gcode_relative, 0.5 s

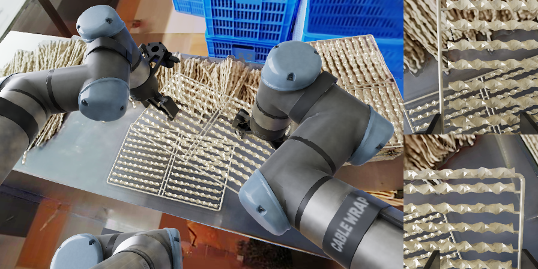R 348 -17 158, 3 6 -100, -35 -93 -7, 88. L 401 263 160, 5 -8 -100, -35 -93 6, 88. Camera 73 0 757, 41 20 -89, 22 -97 -11

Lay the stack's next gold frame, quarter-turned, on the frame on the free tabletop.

T1 G91 G1 X-4.1 Y20.4 Z0.1 A-0.1 B0.1 C3.1 S87.0
T2 G91 G1 X-19.8 Y22.6 Z-0.6 A0.0 B0.4 C3.2 S87.6
